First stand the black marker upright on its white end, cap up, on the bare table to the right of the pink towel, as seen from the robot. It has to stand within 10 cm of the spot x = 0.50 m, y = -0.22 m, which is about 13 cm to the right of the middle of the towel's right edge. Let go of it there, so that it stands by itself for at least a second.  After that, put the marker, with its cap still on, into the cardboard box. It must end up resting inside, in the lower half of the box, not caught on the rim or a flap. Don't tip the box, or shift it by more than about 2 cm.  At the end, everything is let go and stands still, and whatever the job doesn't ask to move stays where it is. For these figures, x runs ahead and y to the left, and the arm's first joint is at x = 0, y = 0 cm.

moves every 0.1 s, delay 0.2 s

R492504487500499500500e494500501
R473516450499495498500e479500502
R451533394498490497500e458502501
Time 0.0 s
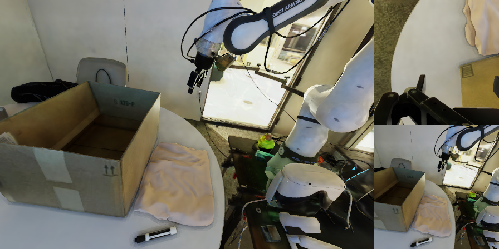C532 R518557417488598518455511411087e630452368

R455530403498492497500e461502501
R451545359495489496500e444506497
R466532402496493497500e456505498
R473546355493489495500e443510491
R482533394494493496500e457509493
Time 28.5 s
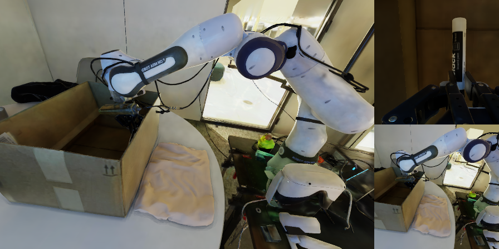C532 R454611399519598503402518508016e553506376

R494520490496500501490
R493518490496500501490
R493517491496500501490
R493516491496500501490
R492516491496500502490
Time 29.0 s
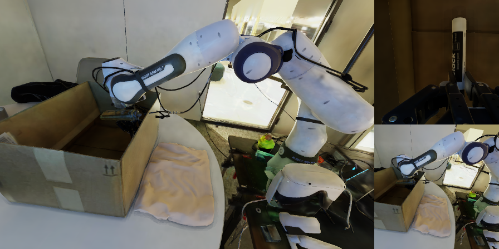C532 R454617399519598502402519507016e552509377

R492514491496500502490
R492511491496500501490
R493509491496500501490
R493507491496500501490
R493506491496500501490
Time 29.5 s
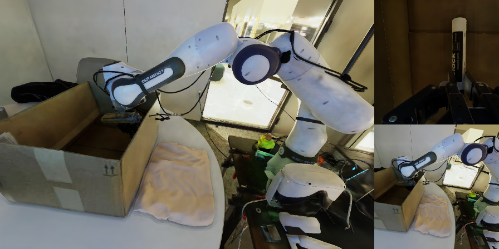C532 R454620399519598502402518507016e552510377

R493506491496500501490
R493506492497500501490
R495505495
R497503497
hold
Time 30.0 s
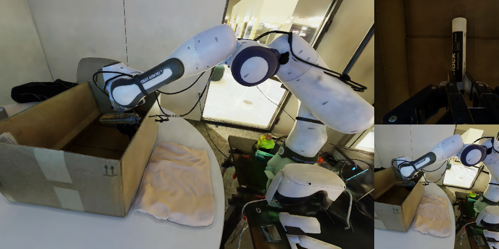C532 R453621397518598500402518508016e551511377

hold
R502498500
R502498500
R503499500
R503499500
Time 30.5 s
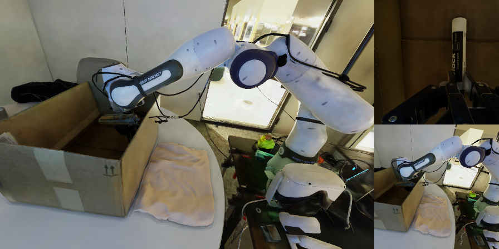C532 R452622397517599499402517507016e551513377

R503499500
R503499500
R502499500
R502499500
R502498500
R501498500
R501498500
R501498500
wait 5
R502501500500500500531
R502501500500500500531
R501501500500500500531
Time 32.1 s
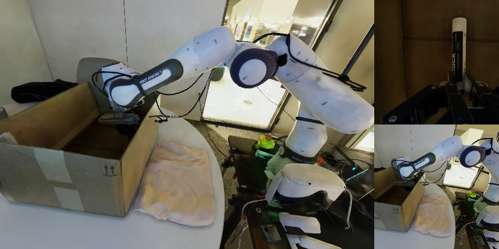C532 R452622397518598499402518507016e551513377

R500500500500500500523
R500500500500500500515
R500501500500500500507
hold
hold
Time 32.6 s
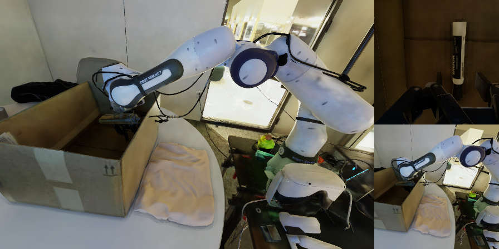C532 R453622397518598499402518507047e551512377

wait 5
R499483500500500500539
R499466500500500500539
R500447500500500500537
R501434500500500500529
R503429501500500499520
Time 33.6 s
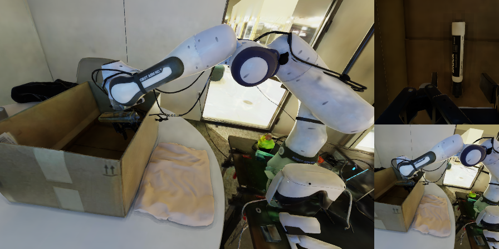C532 R452618397517598499402517507062e552510377

R505429501501500499512
R505432501
R504434502
R503435503
R502435504
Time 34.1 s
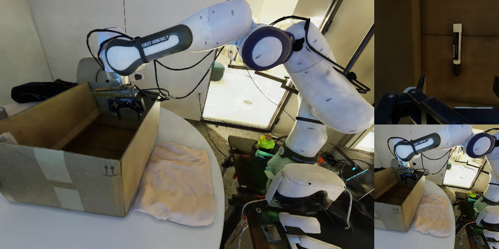C532 R452592396517599497402517507087e556499377

R500434505
R499434505
R497455505
R496476505
R496494505
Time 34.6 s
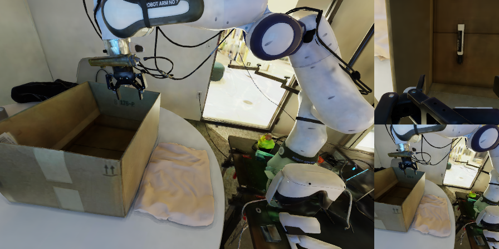C532 R453566396517598497402517506087e559493377

R496503505
R496505504
R496505504
R495504504
R495501502
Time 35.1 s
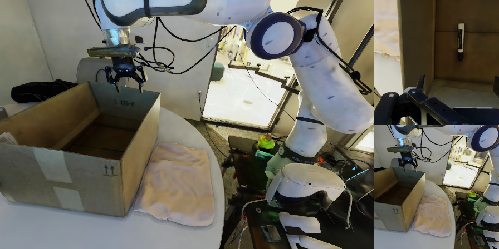C532 R454562396517598497402518506087e559493377

R496499501
R498498500
R499498500
hold
hold
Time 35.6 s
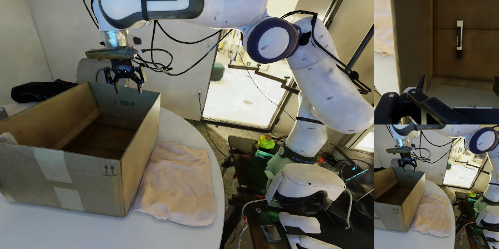C532 R452563397518598499402518507087e558495378

hold
hold
hold
hold
hold
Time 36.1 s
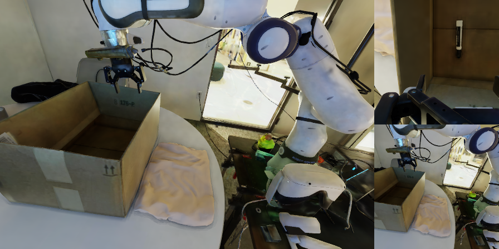C532 R452562397518598499402518507087e558496378

hold
hold
hold
hold
hold
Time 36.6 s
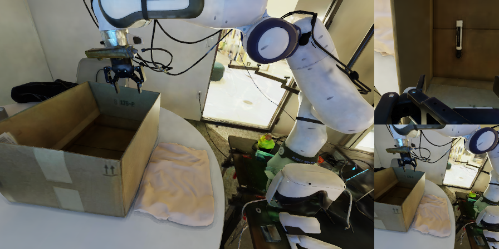C532 R452562397518598499402518507087e558496378

hold
hold
hold
hold
hold
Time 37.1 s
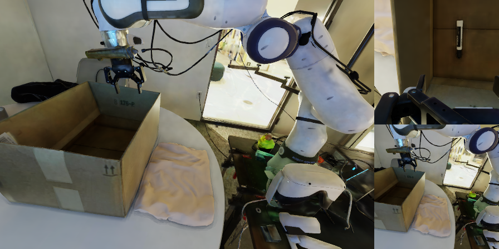C532 R452563397518598499402518507087e558496378

done
